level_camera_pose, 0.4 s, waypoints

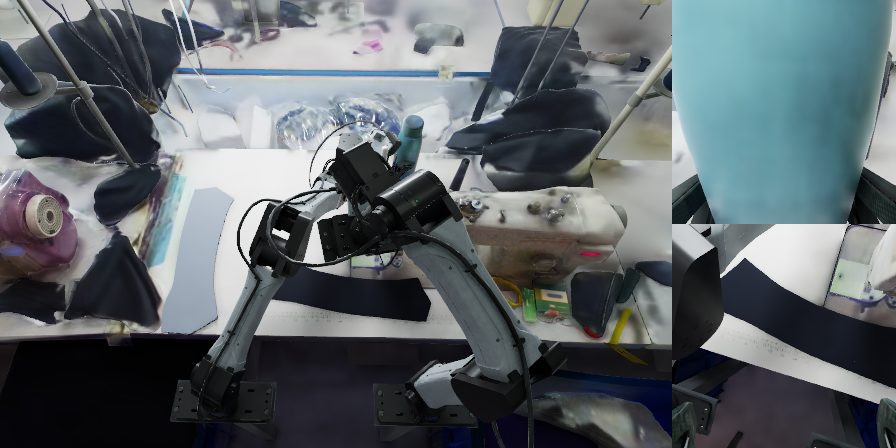R 30 602 338, -23 92 31, 95 15 27, 88. L 182 812 717, 90 14 42, 42 -1 -91, 62. Camera 915, 0 85 53, 100 0 0
R507651335477592531595515527088 L545703429590514542542499409062

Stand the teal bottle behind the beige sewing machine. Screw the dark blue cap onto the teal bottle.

L545705429589515542543498410098
